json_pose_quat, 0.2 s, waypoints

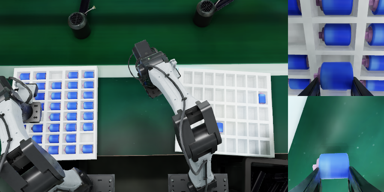R 345 -40 57, 0 0 -100, -86 -50 0, 33. L 241 381 76, 5 4 -100, 3 -100 -4, 36. Camera 49 -9 1060, 26 0 -97, -1 -100 0
{"right": {"position": [0.345, -0.040, 0.057], "rotation": [0.002, -0.867, 0.499, -0.001], "gripper": 0.033}, "left": {"position": [0.241, 0.381, 0.076], "rotation": [0.021, -0.999, -0.014, -0.025], "gripper": 0.036}}

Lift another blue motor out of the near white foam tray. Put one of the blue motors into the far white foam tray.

{"right": {"position": [0.340, -0.042, 0.046], "rotation": [-0.006, -0.867, 0.499, 0.006], "gripper": 0.022}, "left": {"position": [0.238, 0.380, 0.068], "rotation": [0.013, -1.000, -0.014, -0.013], "gripper": 0.024}}
